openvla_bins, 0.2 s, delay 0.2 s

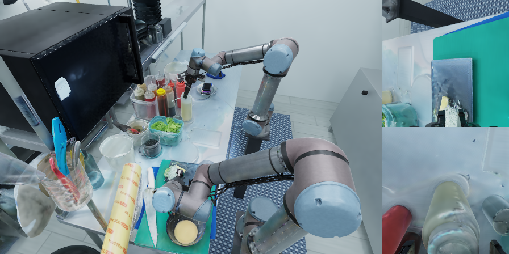R -33 -223 1441, -26 68 69, -17 67 -72, 87. L -43 249 991, 15 3 99, -14 99 -1, 16. Camera 1023, 0 -74 -68

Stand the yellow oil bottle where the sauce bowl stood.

128 128 128 128 128 128 115 128 128 129 128 128 128 48
